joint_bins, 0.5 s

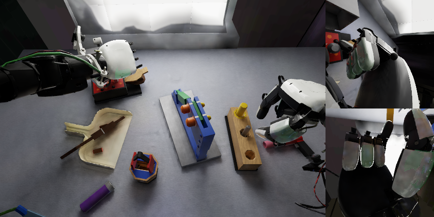R joints -48 -44 37 67 53 -88, 388 -182 106, 23 84 -49, -96 27 0, 25, tips 47 97 69, 48 47 72, 23 73 8, 36 71 -7, 49 71 -22. L joints 32 -74 95 60 -26 50, 598 190 73, 25 12 -96, 50 -86 2, 18, tips 28 -95 75, 28 -49 77, 18 -73 13, 35 -70 1, 50 -70 -13. Camera 166 30 500, 57 2 -82, -2 -100 -4

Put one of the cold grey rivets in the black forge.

127 125 129 127 130 129 83 128 128 128 128 128 128 128 128 128 128 128 128 128 128 128 129 127 128 124 129 134 97 128 128 128 128 128 128 128 128 128 128 128 128 128 128 128
